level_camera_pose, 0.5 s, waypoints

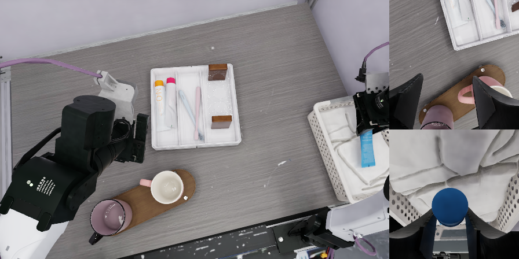R 463 675 191, 1 100 -5, 99 0 12, 33. L -157 542 141, 14 77 62, 97 1 -22, 63. Camera 774, -2 96 28, 100 2 0
R616669298501600495599500512033 L461635285514577562597501478063

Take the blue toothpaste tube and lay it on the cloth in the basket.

R617671295502599490599499513000 L461636285513578562597501478062
